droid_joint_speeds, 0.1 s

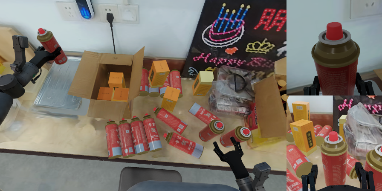R joints -56 11 19 -119 21 -18 29, 295 -270 151, 94 32 -8, 32 -95 0, 71. L joints -72 71 90 -60 -90 -7 -21, 646 524 279, 97 -18 -19, -18 -98 1, 63. Camera 129 60 837, 47 3 -88, 7 -100 0

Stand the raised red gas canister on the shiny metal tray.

[0.02, -0.01, 0.01, 0.01, -0.01, 0.01, 0.02, 0.00, 0.31, -0.22, 0.06, 0.22, -0.12, -0.38, 0.12, 0.69]
